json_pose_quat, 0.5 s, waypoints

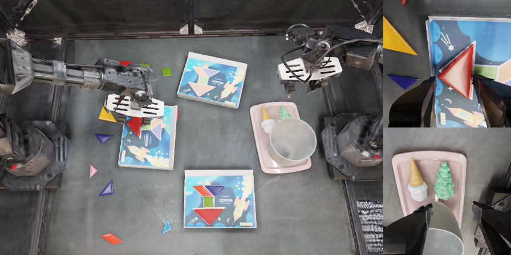R 127 -281 143, -2 -2 -100, 9 -100 2, 45. L 89 181 40, 1 21 -98, -6 -98 -21, 42. Camera -279 25 918, 37 -1 -93, -3 -100 0
{"right": {"position": [0.127, -0.281, 0.143], "rotation": [0.009, 0.999, 0.044, -0.011], "gripper": 0.045}, "left": {"position": [0.089, 0.181, 0.040], "rotation": [0.103, -0.994, 0.031, -0.001], "gripper": 0.042}}

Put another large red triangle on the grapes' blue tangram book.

{"right": {"rotation": [0.010, 0.999, 0.044, -0.012]}, "left": {"position": [0.092, 0.179, 0.054], "gripper": 0.047}}
